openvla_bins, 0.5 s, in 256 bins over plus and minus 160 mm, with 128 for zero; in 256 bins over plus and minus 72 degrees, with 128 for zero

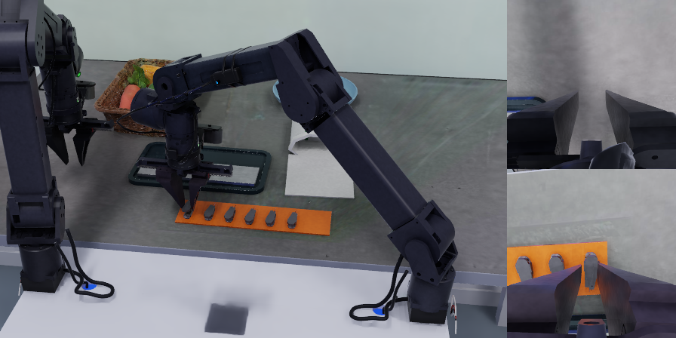R -121 62 1280, 1 85 53, -98 -10 19, 15. L -336 -19 1326, 4 84 54, -98 -8 18, 26. Camera 761, 0 -85 -53

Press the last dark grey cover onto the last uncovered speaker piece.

131 130 133 128 128 128 25 128 128 128 128 128 128 79
